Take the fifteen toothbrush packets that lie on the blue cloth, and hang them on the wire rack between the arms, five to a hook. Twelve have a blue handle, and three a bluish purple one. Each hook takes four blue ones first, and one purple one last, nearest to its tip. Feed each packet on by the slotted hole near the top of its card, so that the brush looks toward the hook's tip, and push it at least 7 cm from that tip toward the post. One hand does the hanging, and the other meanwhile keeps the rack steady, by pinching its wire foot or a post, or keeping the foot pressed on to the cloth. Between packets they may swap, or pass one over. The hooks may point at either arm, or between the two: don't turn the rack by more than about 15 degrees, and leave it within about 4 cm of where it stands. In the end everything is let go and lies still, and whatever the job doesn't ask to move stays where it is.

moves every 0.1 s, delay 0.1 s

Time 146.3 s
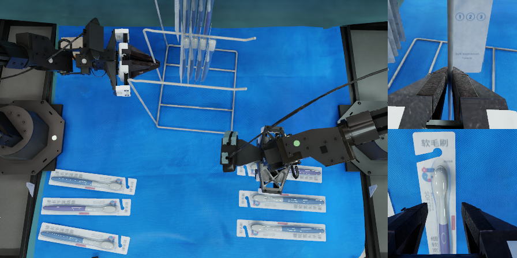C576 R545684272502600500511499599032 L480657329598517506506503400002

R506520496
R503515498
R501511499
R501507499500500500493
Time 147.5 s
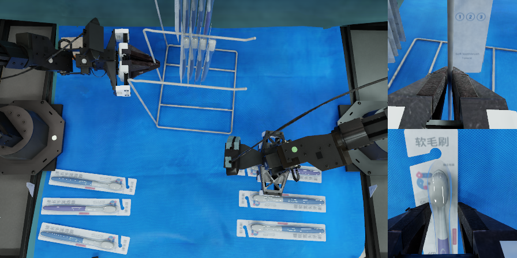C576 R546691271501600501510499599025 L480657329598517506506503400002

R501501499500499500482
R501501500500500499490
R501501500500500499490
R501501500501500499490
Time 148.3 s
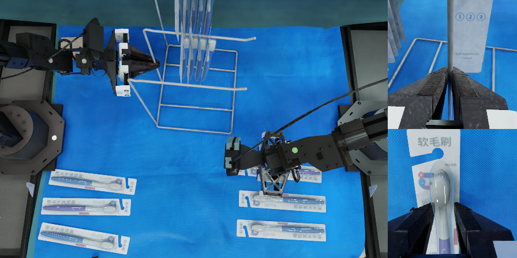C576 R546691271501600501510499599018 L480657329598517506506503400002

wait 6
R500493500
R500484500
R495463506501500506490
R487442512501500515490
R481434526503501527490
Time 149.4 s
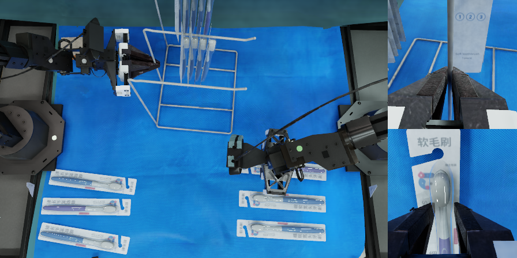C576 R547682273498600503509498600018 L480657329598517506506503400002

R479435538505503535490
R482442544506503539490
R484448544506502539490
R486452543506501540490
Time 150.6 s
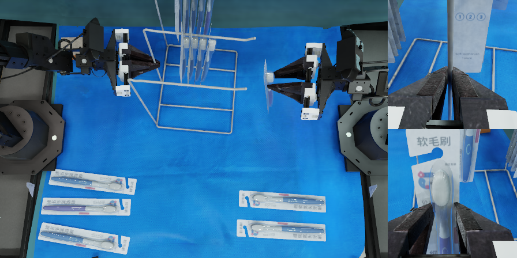C576 R539639315404523513514500599018 L480657329598517506506503400002

R502467531501495523490
R487474520500496516490
R472478513501498510490
R471485504501498505490
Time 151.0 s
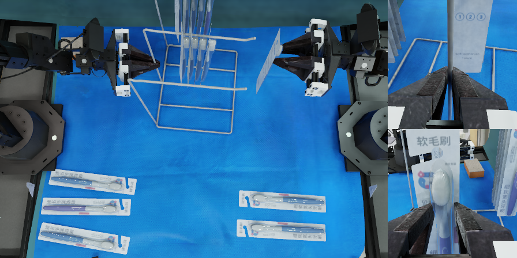C576 R536632323401504510510503599018 L480657329598517506506503400002

R477489500501499503490
R487491502
R492492503
R495492503
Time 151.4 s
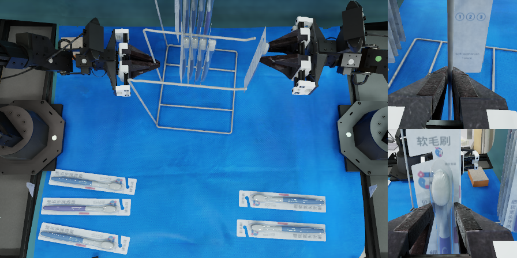C576 R532631322400503509509503600018 L480657329598517506506503400002

R496493503
R497492503
R496492503
R497493502
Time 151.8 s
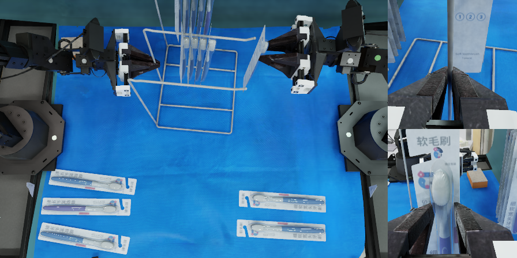C576 R531630323400502509509503600018 L480657329598517506506503400002

R498497500
hold
hold
hold
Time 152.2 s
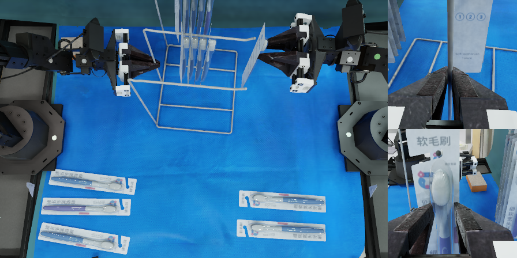C576 R530629323400501509509502600018 L480657329598517506506503400002

hold
R497502501
R493505501
R491504500
R491503499
R492501499
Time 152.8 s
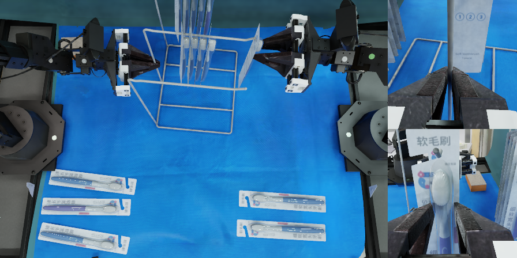C576 R528630323400502509509502600018 L480657329598517506506503400002

R494502500
R497501500
hold
hold
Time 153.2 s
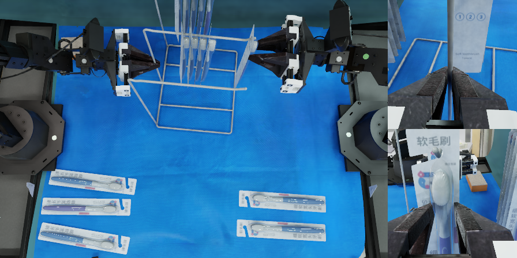C576 R526631323400502509509502600018 L480657329598517506506503400002

hold
R499501500
R498503499
R497504500
R496504500
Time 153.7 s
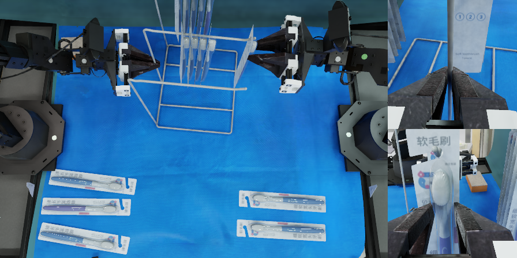C576 R526632323400501509509502600018 L480657329598517506506503400002

R495505501
R494505500
R492504500
R490503500
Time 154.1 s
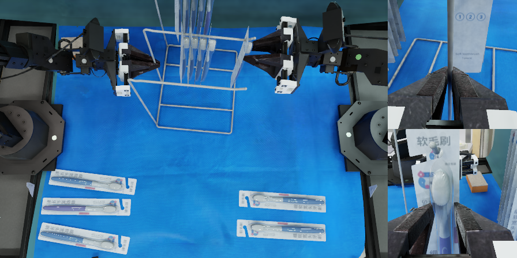C576 R523633324400502509509502600018 L480657329598517506506503400002

R483501501
R478500502
R473500503
R471500503
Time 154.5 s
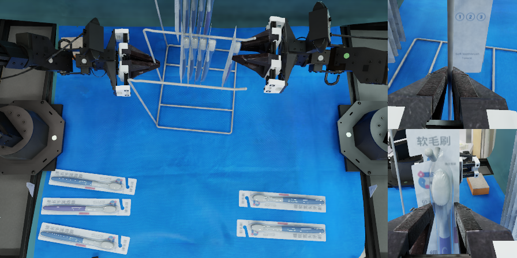C576 R516634325400502509509502600018 L480657329598517506506503400002

R471501502
R474500503
R479501502
R485501501
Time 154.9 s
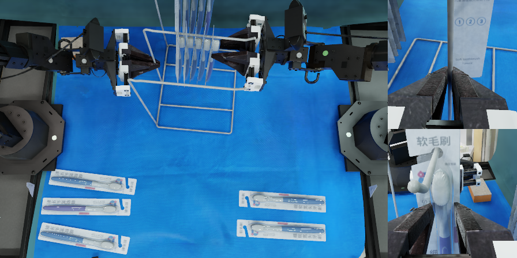C576 R506634326400501509509502600018 L480657329598517506506503400002

R492500501
R497500499
hold
hold
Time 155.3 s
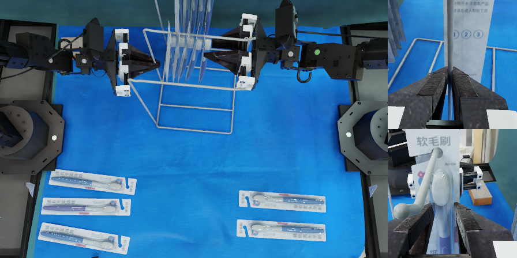C576 R504634326400501509509502600018 L480657329598517506506503400002

hold
hold
hold
R501500499500500500516
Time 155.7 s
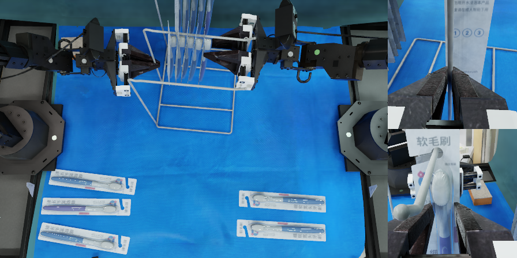C576 R504634326400501509509502600018 L480657329598517506506503400002

R502500499500500500516
R509500499500500500512
R516501500
R535503499
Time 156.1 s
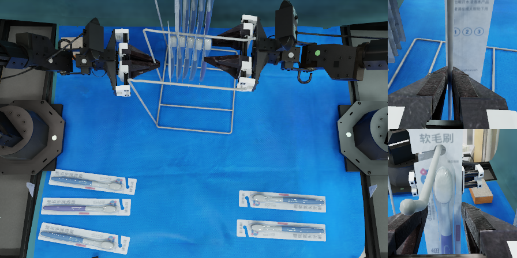C576 R506634325400502508508501600032 L480657329598517506506503400002

R551504500
R554505500 L500499501500500500519
R550507498 L500500501500500500519
R536507497 L492498500500500500514
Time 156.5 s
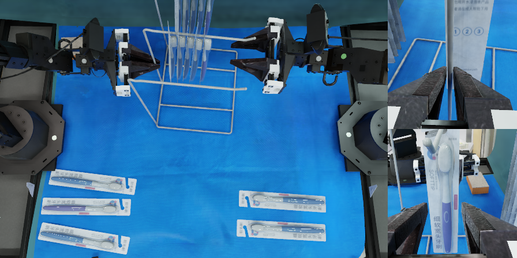C576 R522635324400501508508501600032 L480657329598516506506503400018

R525507497 L485497500
R513506499 L468499492501499504500
R507504500 L455502483502499509500
R504503502 L466511471503498516500
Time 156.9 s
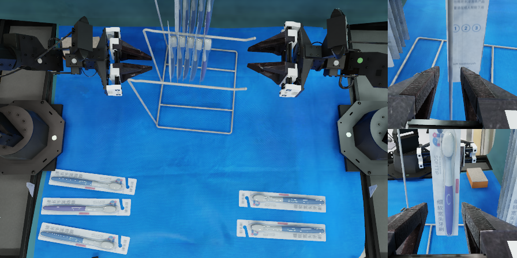C576 R528636323400501508508500600032 L472655327598519507506505400020

R504503502 L482519463504497522500
R503503502 L493524454503498525500
R503503502 L494524453502498525500
R502502502 L492522455500499526516
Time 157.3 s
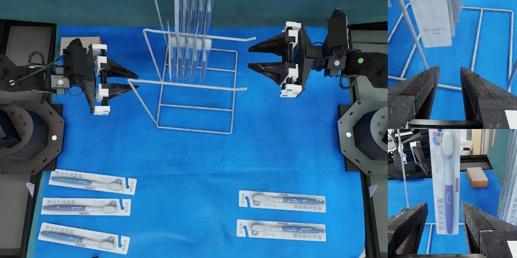C576 R528637323400501508508501600032 L468659314590542512508512401020

R502502501 L491520455500500527516
R501502500 L490513455501501528509
L488509452500503529500
L484507446496502533500
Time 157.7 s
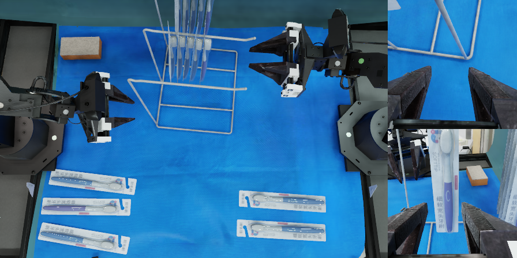C576 R528637323400501509509502600033 L464665297572569511502514401035

L481505443495502536500
L478503439496503538500
L475502438496504539500
L473503438497505538500
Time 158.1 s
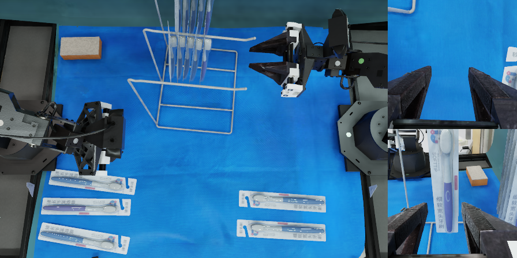C576 R528637323400501509509502600033 L456666276536593503495505400035

L471505439497506537500
L478518456499506527500
L485530474500505517500
L494528489501502508500
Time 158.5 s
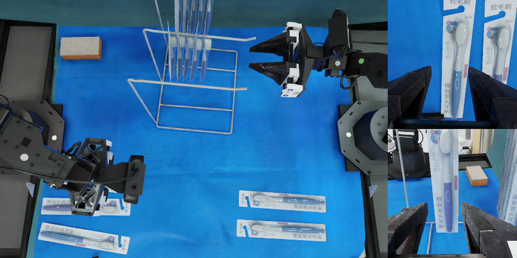C576 R528637323400501509509502600033 L448671259503600498489498401035

L497522496501501504500
L495515501502501503500
L495509502502501502500
L495506502502501502500
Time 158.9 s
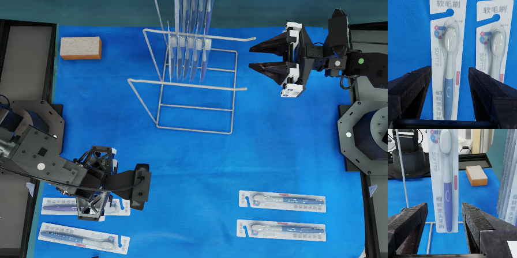C576 R528637323400501509509502600033 L449676258502600497489498401035

L495506502502501502500
L495505502502501502500
L495505502502501503500
L496504502
